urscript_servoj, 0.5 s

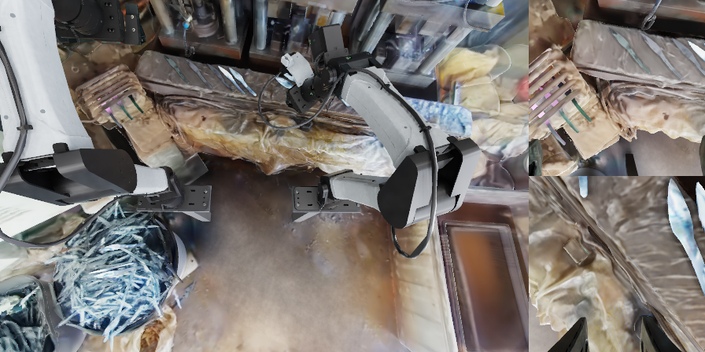R joints 17 69 53 -48 -11 -23, 260 -115 651, 35 31 -88, 67 -74 0, 34. L joints 13 76 99 -83 5 11, 273 278 831, 50 2 -87, 1 -100 -1, 98. Camera -136 -4 1216, 29 -5 -96, 0 -100 5
servoj([0.2995, 1.2090, 0.9175, -0.8333, -0.1987, -0.3945]) # right
rq_move(167) # right
servoj([0.2353, 1.3265, 1.7271, -1.4565, 0.0939, 0.1960]) # left
rq_move(0) # left

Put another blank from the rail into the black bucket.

servoj([-0.2415, 1.4152, 1.0643, -0.8682, -0.2903, -0.7149]) # right
